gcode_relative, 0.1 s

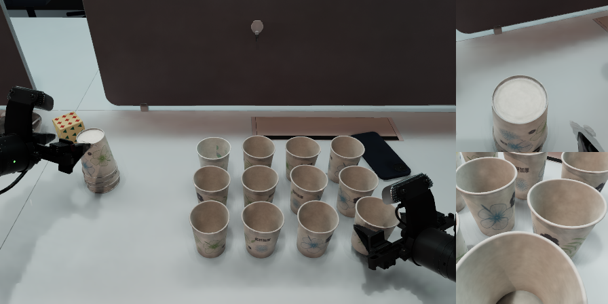R 375 -238 72, 80 41 -44, 45 -89 -1, 66. L 498 302 149, 80 -41 -43, -43 -90 7, 81. Camera -34 11 583, 76 0 -65, 0 -100 0

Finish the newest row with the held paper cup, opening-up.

T1 G91 G1 X-0.4 Y0.2 Z-2.3 A0.0 B0.0 C0.0 S56.1
T2 G91 G1 X0.5 Y0.9 Z-0.9 A0.2 B-0.1 C0.0 S82.2
